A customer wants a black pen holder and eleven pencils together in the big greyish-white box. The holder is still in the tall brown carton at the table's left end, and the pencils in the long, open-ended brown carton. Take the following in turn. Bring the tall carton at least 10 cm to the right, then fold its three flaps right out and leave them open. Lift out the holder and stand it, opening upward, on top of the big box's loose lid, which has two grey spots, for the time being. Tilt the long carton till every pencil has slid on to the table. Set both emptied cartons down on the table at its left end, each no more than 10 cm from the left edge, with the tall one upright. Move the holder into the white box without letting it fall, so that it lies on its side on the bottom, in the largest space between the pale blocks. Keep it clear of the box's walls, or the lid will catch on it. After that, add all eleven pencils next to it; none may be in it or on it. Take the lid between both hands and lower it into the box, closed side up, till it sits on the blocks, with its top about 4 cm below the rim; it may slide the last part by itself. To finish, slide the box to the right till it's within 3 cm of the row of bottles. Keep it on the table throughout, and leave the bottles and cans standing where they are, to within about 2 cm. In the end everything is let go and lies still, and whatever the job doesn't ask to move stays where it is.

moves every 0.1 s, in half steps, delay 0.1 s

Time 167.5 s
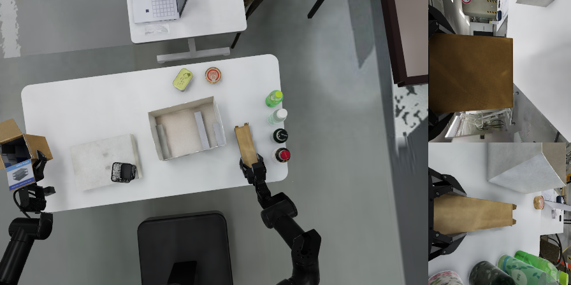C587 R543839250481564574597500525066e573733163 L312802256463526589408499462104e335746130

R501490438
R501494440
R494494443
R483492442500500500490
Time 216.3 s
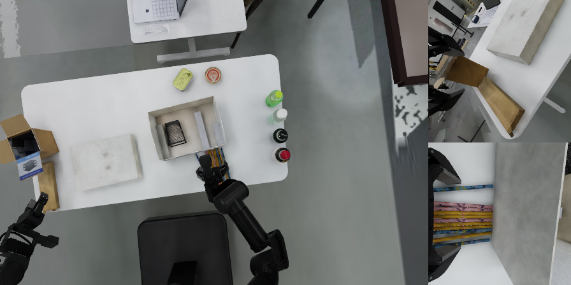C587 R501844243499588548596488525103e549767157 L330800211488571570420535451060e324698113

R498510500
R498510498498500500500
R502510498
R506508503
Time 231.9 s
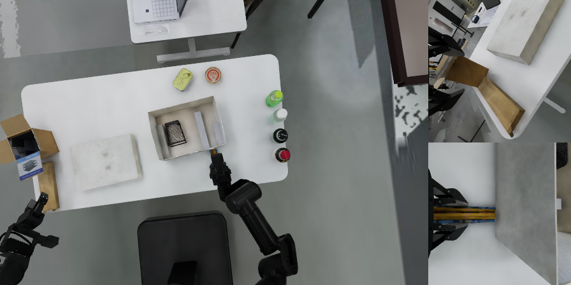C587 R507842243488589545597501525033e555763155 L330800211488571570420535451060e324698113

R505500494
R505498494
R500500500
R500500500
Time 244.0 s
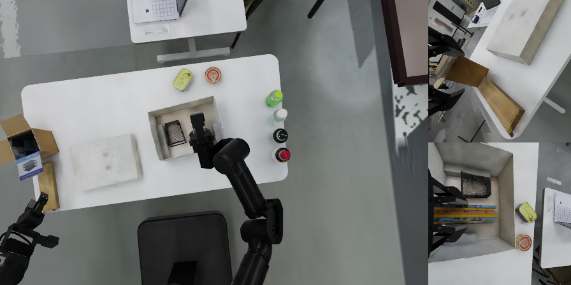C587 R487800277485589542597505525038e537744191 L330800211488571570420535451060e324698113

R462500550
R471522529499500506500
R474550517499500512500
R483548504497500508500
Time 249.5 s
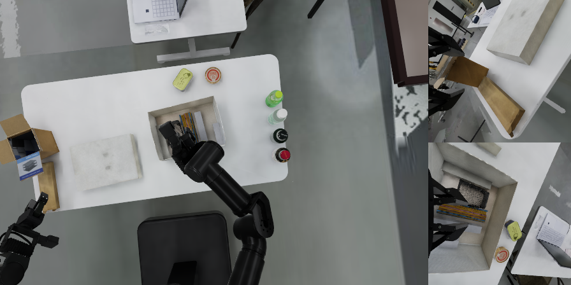C587 R471798274489584553584479550033e531743194 L330800211488571570420535451060e324698113

R456496463514468481495e506486505
R456496463514468481493e505480509
R459488469516470480495
R455488469516470482493
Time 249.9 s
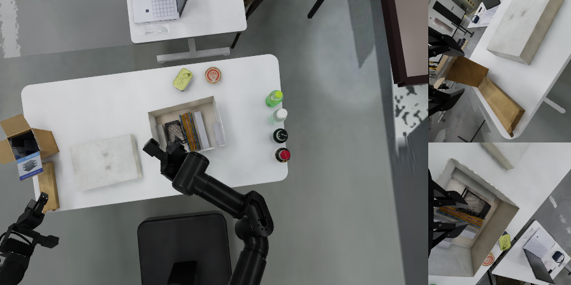C587 R462798266488580559568463564026e532742194 L330800211488571570420535451060e324698113

R452490466516468482495
R450490462516468482493 L507510511503488488492
R450490462516468482495 L516520520507478477492
R448490464516468482493e484466520 L521528525507476473487
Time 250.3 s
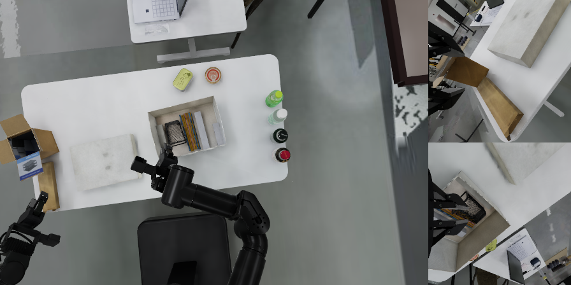C587 R453797259486575565547448571018e530739196 L330802212488570570426540447056e324700114

R450490464514468481495e479460524 L519526524507476473491
R453484470516468482494 L519524526507476473487
R449486468516468482500 L519524524507478473491
R450494466516468484500 L519524526509478473486
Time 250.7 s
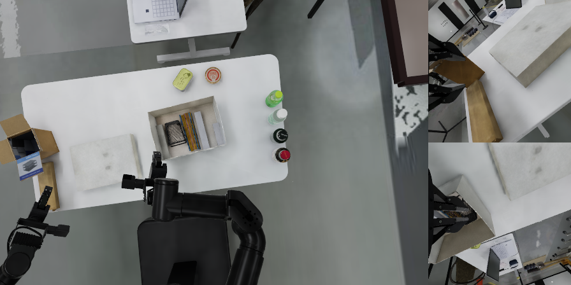C587 R444795252480570568523436573011e525734199 L334807217490569571446556438041e324710115

R450498466516470484500 L517524526507476475490
R453506470514472483500e460464518 L519526524507476475487
R453512472512474485500e456462517 L521524527509476473491
R457518487514478487490 L521524527507476473487
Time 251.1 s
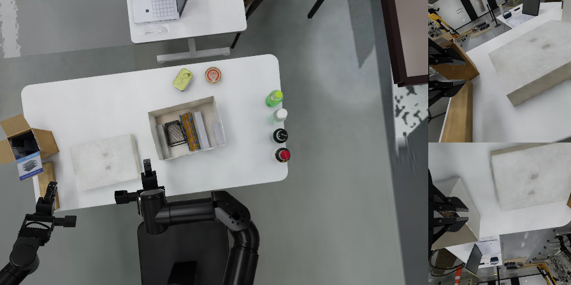C587 R435797245474567570500428569010e519730202 L338812222490567573470568433026e325719117

R457528491511480489490 L519522526507476473490
R466550496505486491500 L517518526509478477488
R471558507505492494500 L514518522506482481492
R479556508502496496500 L512516517504486482495
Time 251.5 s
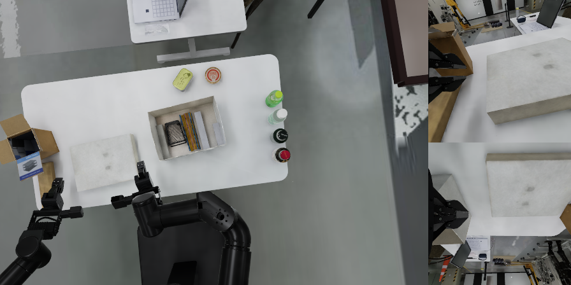C587 R428804245470564571488424563000e511728203 L342817227490565575494575434011e326728120

R484552502 L509512513504488486490
R487542505 L507510511503490490492
R490536503 L507508507503492492500
R492530503e493528489 L503506506503494494500
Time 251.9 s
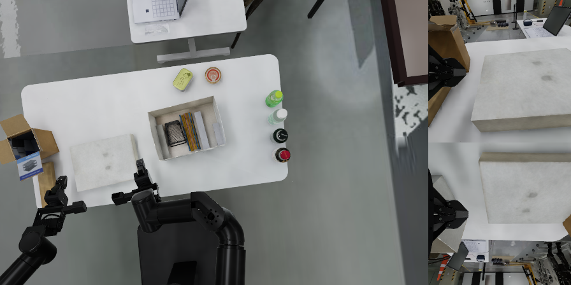C587 R425814247470564571486423563000e506732202 L343819229490564576506576436000e328732121

R492524501e497528490 L504506504501494494500
R496522498 L502506504501496494500
R494518499 L504504504500496496500
R494516501 L502504502
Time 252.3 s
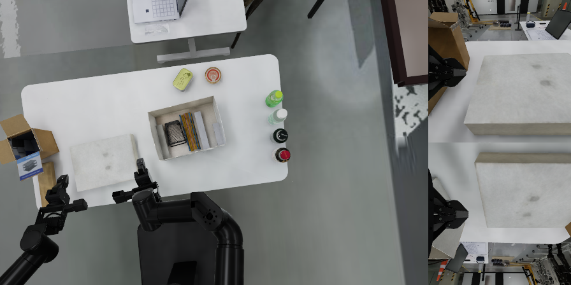C587 R425818247470564571486423563000e505736200 L344820230490564576511577437000e328734121

R494516501 L504502502502498496500
R494516501 L504502504502496496500
R494510499e501518492 L502504502
R496504498e505516493
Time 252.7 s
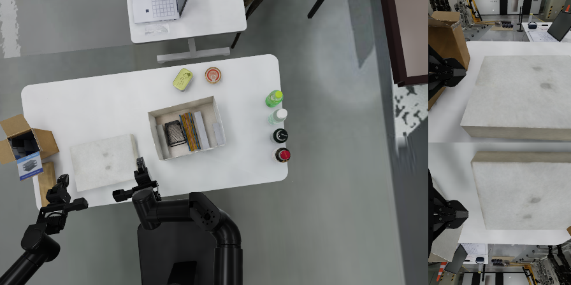C587 R424820248470564571486423563000e504738199 L344821231489564576514577438000e329735122

R501504494
hold
hold
hold
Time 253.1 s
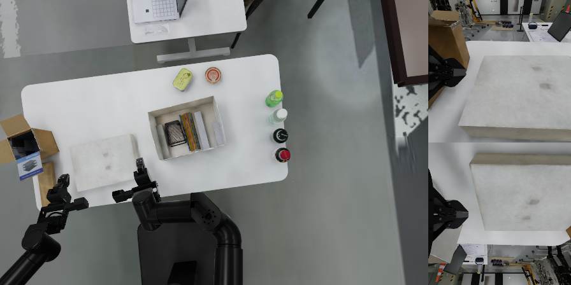C587 R423821248470564571486424563000e504740198 L345821231489564576514577438000e329736122

hold
R492520513 L500516518500502498500
R485542526 L500534536
R484546520 L498534532498502500500
R487536511 L501528522
R489528505e492528483 L498520514
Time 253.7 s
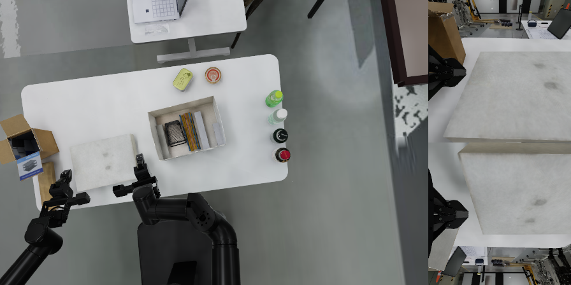C587 R422828252470564571486423563000e501743196 L344827236491564576514576437000e332742125

R494524503e496528483 L501520508
R493520493 L506512505
R485508492 L513502506
R481500494 L515498506
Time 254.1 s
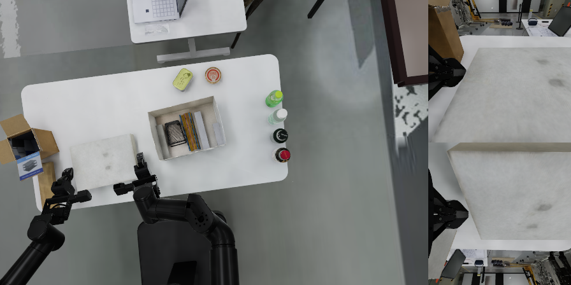C587 R421832253471564571486423563000e499746194 L344830237490565576514576437000e333745126

R483500494 L516498504
R486498496 L512500501
R485498494e497514490 L514500502
R487498494e501514490 L514500502
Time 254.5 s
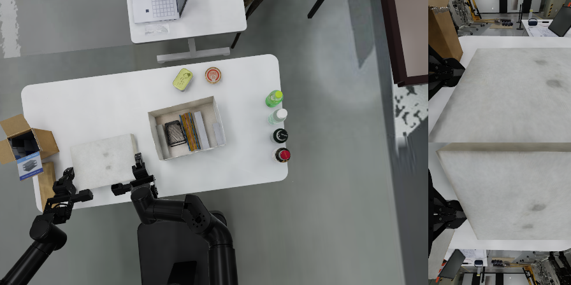C587 R419831253471564572486423562000e497747193 L345830238489564576514576437000e334745126

R489504489 L516500502
R491486493 L518486502
R491472495 L518472502
R484432496 L512434503
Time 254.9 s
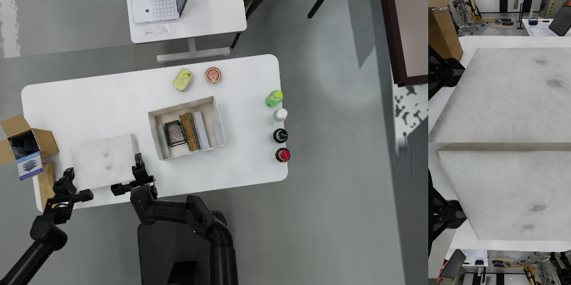C587 R419831253472564571486424563000e498747193 L346829237489565575514576437000e333744126

R484402496 L509404505
R482384500503496506500 L509388507
R484384500501496506500e524460523 L509388507
R486384500 L511388507
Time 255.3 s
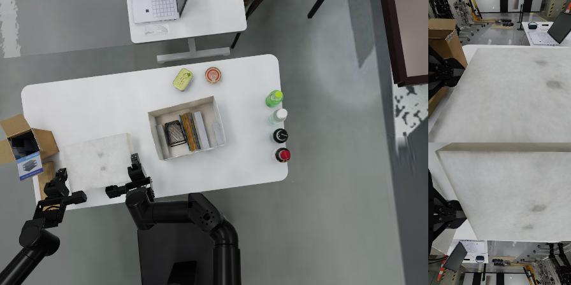C587 R419814252472564571486424563000e502740198 L346811237489565575515576436000e329735124

R486384498 L509388507
R486384498 L509388505
R484384498 L509386505
R486426498 L509428505
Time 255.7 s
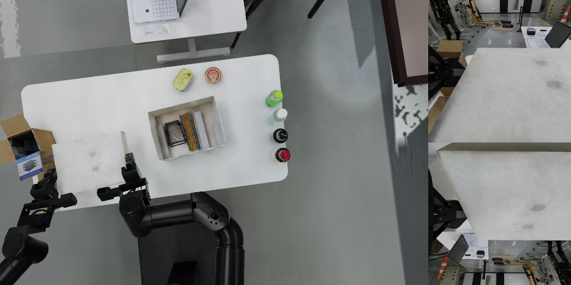C587 R419792252471565571486424564000e505732202 L346790237490566575515575436000e325723122

R486468498 L509470505
R489494493 L512498499
R489496493 L510498501
R489496493 L510498501
R489496493 L510498501
R489496493 L510498501
R489496493 L510498501
R515496506 L539498510
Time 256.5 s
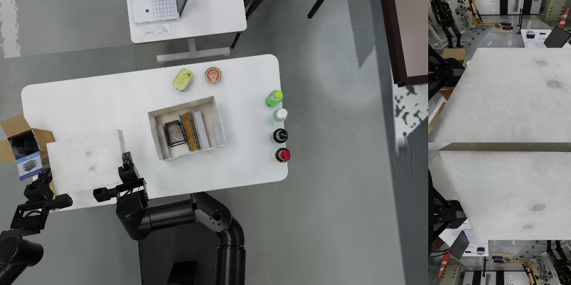C587 R419786253471564571487423563000e507728203 L346784238489565576514576437000e325720122

R542496517502496502500 L566498522502502498500
R558494525 L582498525504504496500
R556494524504498500500 L580498525
R558494525 L582496525504502498500
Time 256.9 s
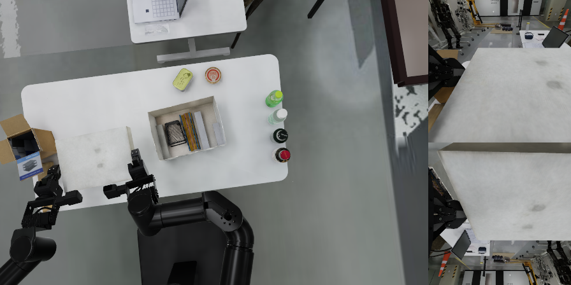C587 R428787257470563572486423562000e516726203 L355784242489564576514577438000e327729126

R554496522 L578496525
R556494524502496502500 L580498525
R556492524504494502500 L579496527502502498500
R556492524 L580498525
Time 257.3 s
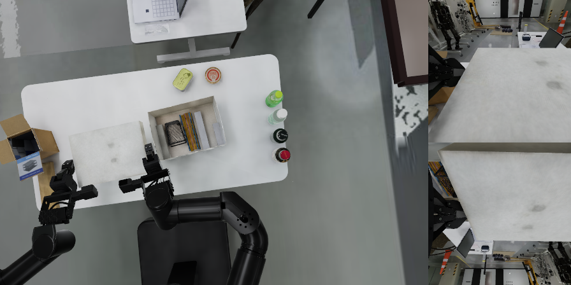C587 R441787262470562572486422561000e527722202 L368784247487563577514578439000e333740135

R554494522 L578498525502502498500
R554494524 L577498527
R554494522502498502500 L578498525504504498500
R554492522504496502500 L577496527
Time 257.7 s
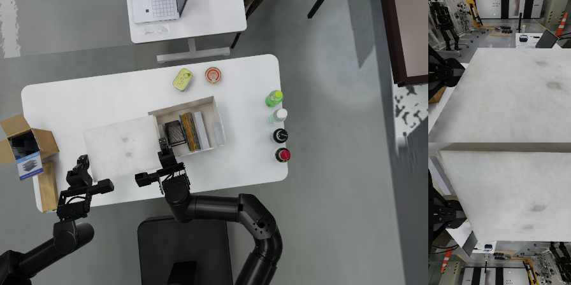C587 R455787268470561573486421560000e539719199 L382784251487562578515579440000e341747146

R554494522504496502500 L578498525
R554496522 L578496525502502498500
R552496522 L578496525e557524547
R554494524502496502500 L579498527502502500500
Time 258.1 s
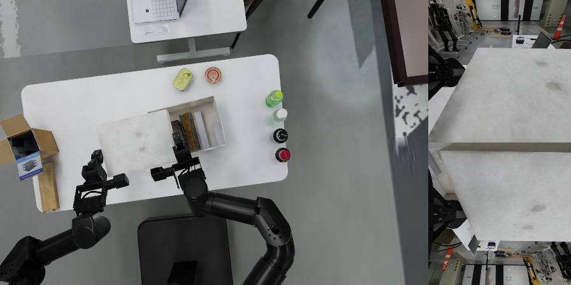C587 R467787273469560574486420558000e548716195 L394784256487560579516580441000e350751156

R552494522502496502500 L576500525
R552494522502496502500 L576496523502504500500
R552494524502496502500 L578494525504502500500e567520534
R552496522 L576496525e569524526
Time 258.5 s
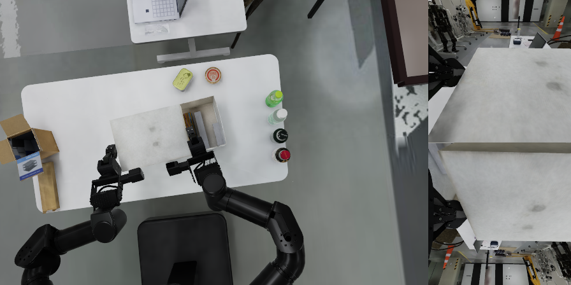C587 R480787278468559574485419557000e556714190 L407784261486559579516580443000e362754165

R552496522502496502500e531504473 L576504521
R552496524504494502500e529506473 L576502523502502500500
R550502520 L574496523
R545506515 L568500522
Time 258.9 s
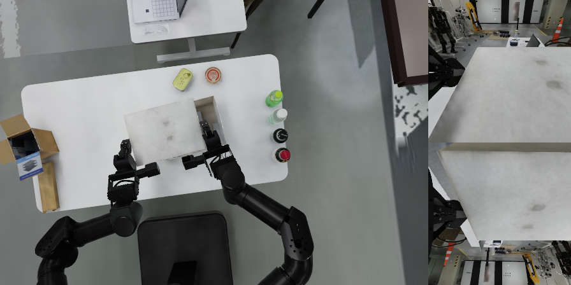C587 R493786284467557575485418555000e562714185 L421785266485559580516581443000e375757170

R537506514 L560502521e564520503
R531508512 L555504516e559524497
R513506506 L538512506
R506506503 L531508508
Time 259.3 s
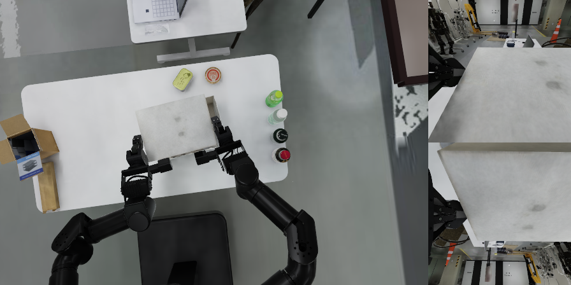C587 R503787288467557576485418555000e564714183 L431785270485558580515581444000e386759172

R504506502 L529504509
R504508500 L529504507
R500508500 L526504505e525512493
R498506500 L522504504e525512491
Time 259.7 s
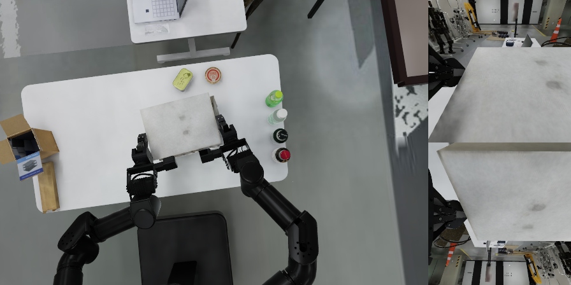C587 R507788290468557576485418555000e565715183 L434786272485558580515582444000e391760172

R496506500 L522508502
R496504500 L522504504
R498504500 L522502504
R492502497 L516500504
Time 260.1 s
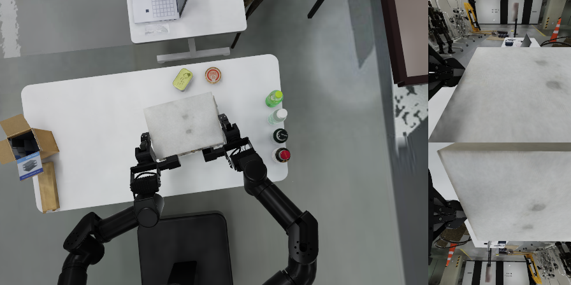C587 R510789291467557575485418555000e565715182 L437788273485558580515581444000e395761172

R486502496 L512498501
R483502494 L508498501
R483500494 L508498501
R482500496 L508498501
R482500496 L508498499
R482500496 L508498499
R483500494 L506498499
R483500494 L506498501
R481502494 L506502499
R481506490 L506506499500502498500
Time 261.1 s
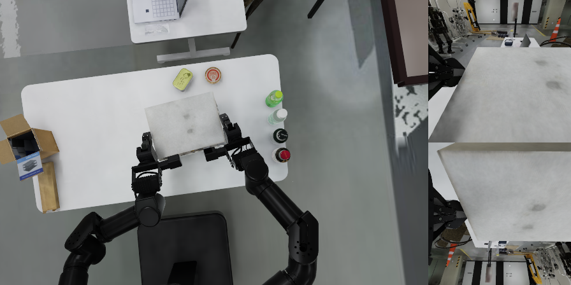C587 R511790291468557575485418556000e565715182 L438788273486558580515581444000e396761171

R481514492 L506516499
R481522492 L506522499
R481524494 L506524497
R481522492 L506520497
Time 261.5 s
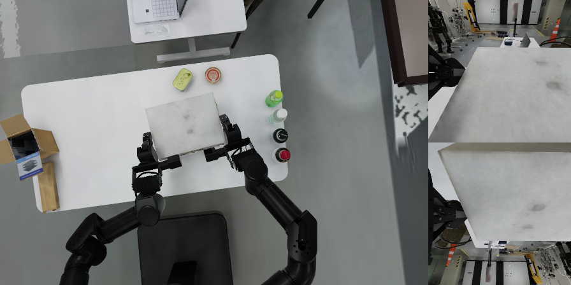C587 R511792291468557576485418555000e565716182 L438791273486558580516581444000e396763170

R483512488 L509510491
R484504482 L510504487
R486500482 L512500485
R486500484 L512500487
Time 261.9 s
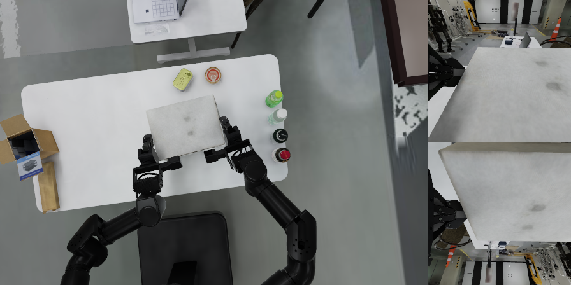C587 R511795289468557575485418556000e565717182 L438793271486558580516581444000e396764169

R485500490498498500500 L511500493498502498500
R483502494494498499500 L508502499
R480504500490496501500 L506506503492502497500
R479508504490496499500 L505510507488502497500
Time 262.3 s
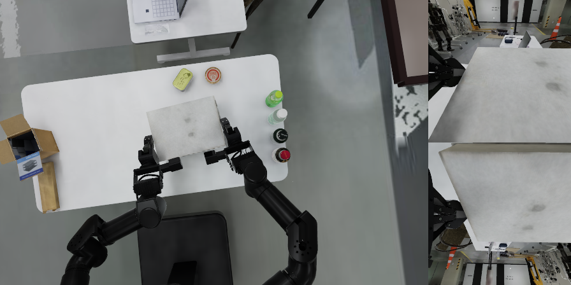C587 R511796288469560574485420558000e565717182 L439794270487560579517580442000e396764169

R479510506490496499500 L505510511490502497500
R477512505488496499500 L505512511490502497500
R477516503494496501500 L505518507494502499500
R478520501 L504518504
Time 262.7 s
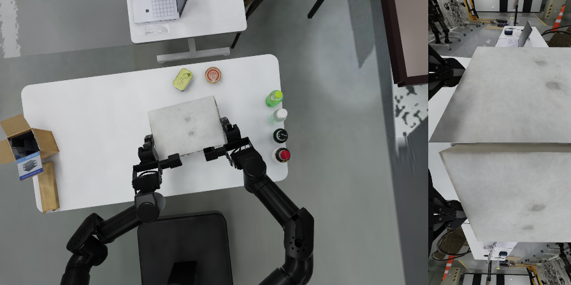C587 R511799289470565569483425564000e563717184 L438797272488566574518575436000e397763170

R480530496 L506526499
R481532494 L506530497
R481528494 L506528499
R481524494 L506524499
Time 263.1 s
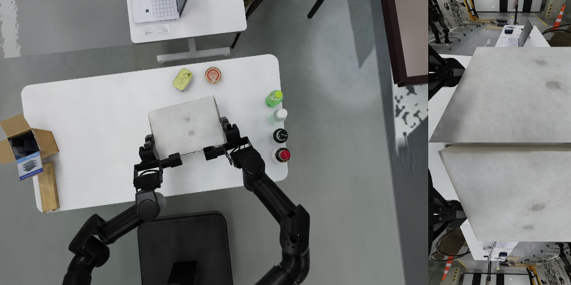C587 R511803290470565569483425564000e561719186 L438802272488566574518575436000e398764169

R484514496 L502512498
R488506497 L500504496
R494500499 L494498497e481494506
R500500502 L488500497e477494505
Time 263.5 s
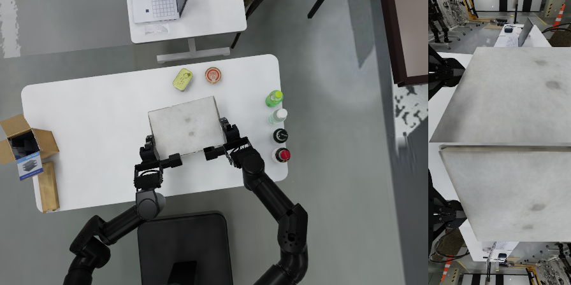C587 R511806289469565569483425564000e560720186 L438805271488566574518575436000e398765168

R508502503 L480494498
R516502504 L474498495
R518478504 L475468489
R520452504 L480436484
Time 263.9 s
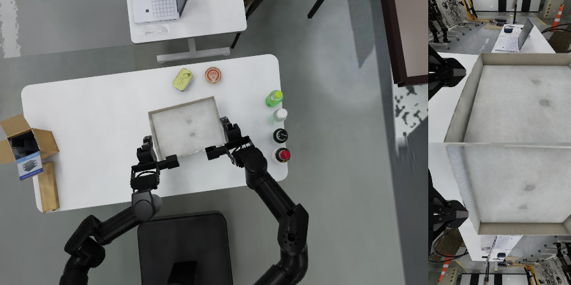C587 R513805290468565568483425564000e560720186 L435803270489567574518574436000e393764168

R511432507 L495416477
R505428507e525482479 L502420466
R502454504e516494486 L507440471
R502484502 L502460484e496494504
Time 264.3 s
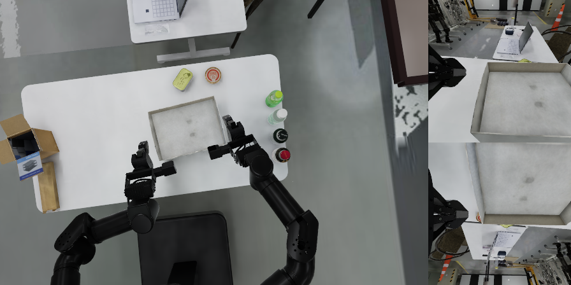C587 R514794291468565568483425564000e564716183 L435789264489567574518574435000e388760172

R502506496 L499474490e501508494
L499488488
L499488492
L499486494
